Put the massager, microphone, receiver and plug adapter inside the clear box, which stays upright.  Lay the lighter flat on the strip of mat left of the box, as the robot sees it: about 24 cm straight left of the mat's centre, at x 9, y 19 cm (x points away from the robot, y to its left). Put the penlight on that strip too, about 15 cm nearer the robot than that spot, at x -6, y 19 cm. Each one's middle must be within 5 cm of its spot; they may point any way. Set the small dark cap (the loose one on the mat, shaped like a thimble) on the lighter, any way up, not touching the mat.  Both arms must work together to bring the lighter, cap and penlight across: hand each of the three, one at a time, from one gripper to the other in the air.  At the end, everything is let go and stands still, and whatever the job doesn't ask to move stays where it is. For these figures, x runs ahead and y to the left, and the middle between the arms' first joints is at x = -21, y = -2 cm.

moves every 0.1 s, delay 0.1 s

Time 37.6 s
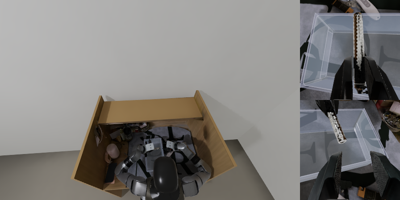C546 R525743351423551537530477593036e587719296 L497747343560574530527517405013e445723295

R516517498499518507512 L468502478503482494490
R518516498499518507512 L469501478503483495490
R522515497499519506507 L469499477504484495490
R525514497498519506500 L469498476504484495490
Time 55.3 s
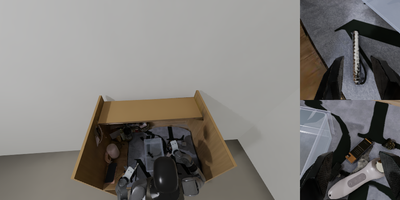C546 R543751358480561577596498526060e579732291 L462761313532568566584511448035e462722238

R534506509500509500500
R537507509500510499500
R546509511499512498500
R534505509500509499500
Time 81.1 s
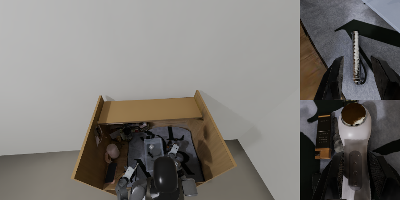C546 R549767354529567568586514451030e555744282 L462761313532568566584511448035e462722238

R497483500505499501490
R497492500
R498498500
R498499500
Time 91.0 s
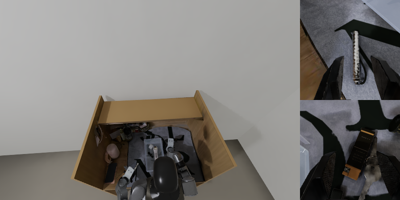C546 R540770368510571569599500486052e558739297 L462761313532568566584511448035e462722238

R503512502496506494500
R503508501497504495500
R501505500498502497500
R499503501
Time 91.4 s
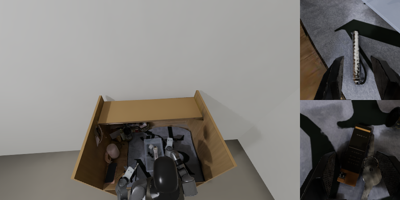C546 R542773368517573566598495481052e556739299 L462761313532568566584511448035e462722238

R498501501500500499460
R497501500500499499460
R498500499500499499462
R498501499500499499477
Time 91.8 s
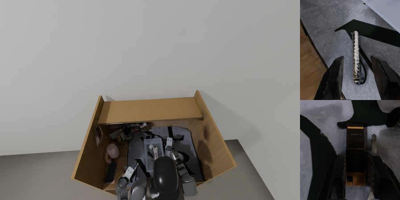C546 R541773369517573566598495480023e555738300 L462761313532568566584511448035e462722238

R498501499500499499477
R498501499500499499477
R498495499502497501490
R499490500504495504490
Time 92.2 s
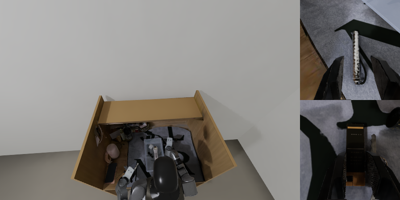C546 R542772369517573567598495480023e556738299 L462761313532568566584511448035e462722238

R498481499506493506490
R495476499507491508490
R493477499507492507490
R493481498505494506490
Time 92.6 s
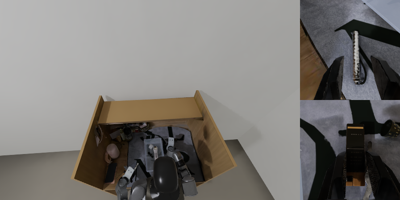C546 R542765369507567574599503489023e560739297 L462761313532568566584511448035e462722238

R494489498503497504490
R497496498501498503490
hold
hold
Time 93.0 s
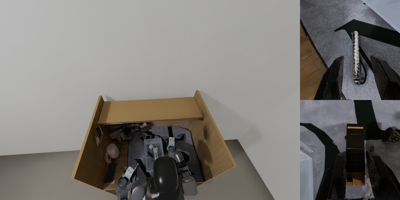C546 R541763369503566575599505491023e561739296 L462761313532568566584511448035e462722238

hold
hold
hold
hold
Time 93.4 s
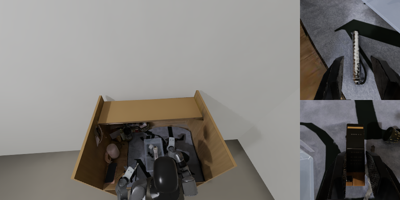C546 R541763368503566575599506491023e561739296 L462761313532568566584511448035e462722238

hold
R495494498501495498490 L508495503502505500500
R491489496502489497490 L516490506503510501500
R486484494502483496490 L525485514505517502500
R483481494503479496490 L528482519505520502500
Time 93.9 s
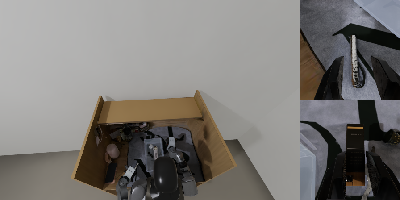C546 R539760367497565576600503501023e564738297 L467758315538566565579514440035e459723241

R482480493503477495490 L526482523503521502515
R484481493503477495490 L525482524501521502515
R484483492503477496490 L524482525500521502508
R486485492502478496490 L523484524499520501500
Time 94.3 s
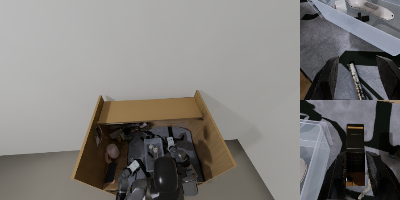C546 R534752365478562575595496531023e570733299 L477750326554565554556520420050e448726256

R485486492502478496490 L523484524499520501500
R486486493502478496490 L523485525498519502500
R487487493502478495490 L523485524498519503500
R487487493502478495490 L522486522497518503500e488484554
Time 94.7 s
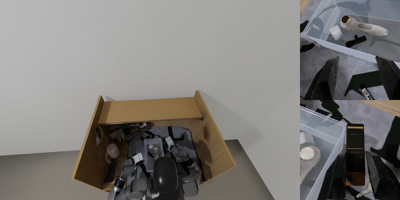C546 R529748362462562569584492554023e575728302 L485744334563566542535523409050e441725273

R489487493502479494490 L521487520497517503500e494483550
R489487493502480495490 L521486520497516503500
R488487493502480495490 L521486519498516502500
R488487494503480495490 L519485519499516503500
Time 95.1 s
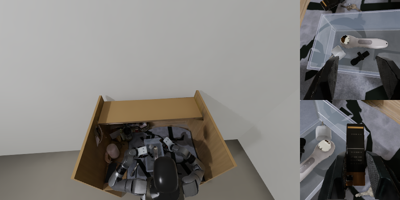C546 R523744358447565555563486577023e579720306 L495737342569568524511523403050e441720292

R488487493503480496490 L515487515500515503500
R488487492504480496490 L512488513502514503500
R487488491505480497490 L506491509502510502500
R487490490505480497490 L504491508503507501500
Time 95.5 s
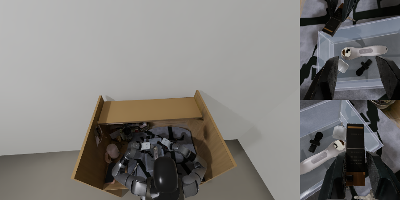C546 R518741353437566541539482590023e581714308 L500735344570570511494522403050e443717301

R487492489506480497490 L501493506503503500500
R488492489506480498490 L500493507503501500500
R490494491506483499490 L500493506503500500500e497491502
R491494493506486499490 L499493506503499500500e497490502
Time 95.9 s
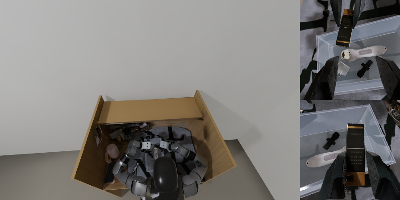C546 R514740347430566527517478596023e581711309 L500735345570571510491523403050e444716302

R494494497506490499490 L500492505503499499500
R496494499505493500490 L501491506503499499500
R499495504504497500490 L500491506503499499500
R500494507504500500490 L499491506503499499500
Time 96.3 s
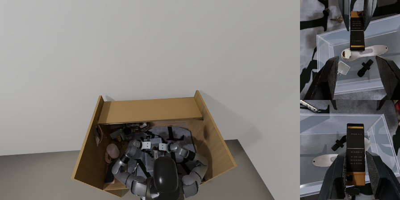C546 R512740344428567521506476597023e581710310 L501735344570571510491522403050e443715302

R501495508503501500490 L499491506503499499500
R501494508503502501490 L499491506503499500500
R502494508503502501490 L499491506503499500500
R501494509503502501490 L499492506503499500500
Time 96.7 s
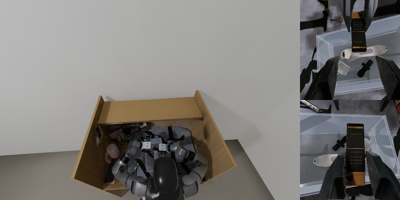C546 R512740343428567521505475597023e581710310 L501735344570571510491522403050e443715302

R502494509503502501490 L498492506503499499500
R502495509503502501490 L498491506503499499500
R502495509503502501490 L498491506503499499500
R502495509502503501490 L499491506503499500500
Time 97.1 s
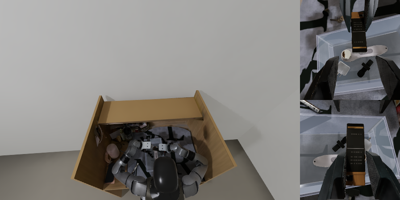C546 R511739344428566521505475597023e581710310 L501735344570571510491522403050e443715302

R502495509502503500490 L499491506503499500500
R502495509502503500490 L499491506503499500500
R502495509502502501490 L499492506503499500500
R501495508502502501490 L499492506504499499500
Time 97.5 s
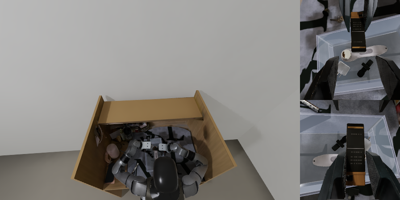C546 R512740344428567521505475597023e581710310 L501734345570571510491523403050e443715303

R501495508502502501490 L498494505503499499500
R502495508502502501490 L498494504
R502495508502502501490 L498494504
R502495508502502501490 L498495504
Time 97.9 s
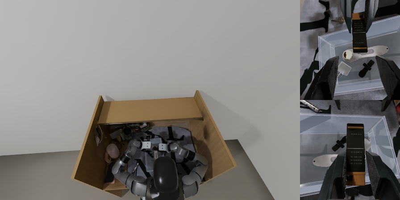C546 R511739344428567520504475597023e581710310 L501734345570570511491524403050e443715303

R502495509503503501490 L499495504
R502495509503503501490 L499495504
R502495508502502501490 L499495504
R502496506 L499495504
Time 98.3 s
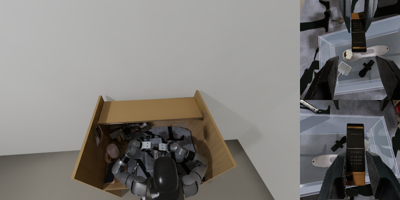C546 R512739344428566521505475597023e581710310 L501734345570570511491524403050e443715303

R501496506 L499495504
R501496506502502500490 L499495504
R501496506502502500490 L499496503
R501496506502502500490 L499498501
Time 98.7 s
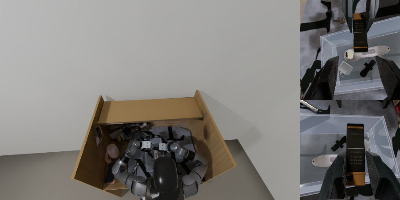C546 R512739344428567521506475597023e581710310 L500733346570570512492525404050e443715303

R500495506
R500495506
R500495506
R501496506
R501495506
R501496505
R501496505
R501497504
R501497504 L506506500
R501497504 L511510499499499500500
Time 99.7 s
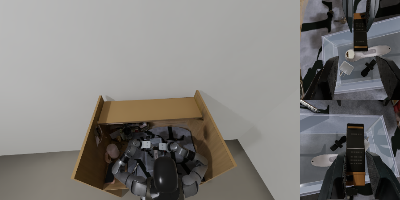C546 R512739345428566522506475597023e581710310 L501733346571569513492526404050e444715303

R500497504 L513513498
R501497504 L510512499
R501497504 L508510499
R501498503 L507509500
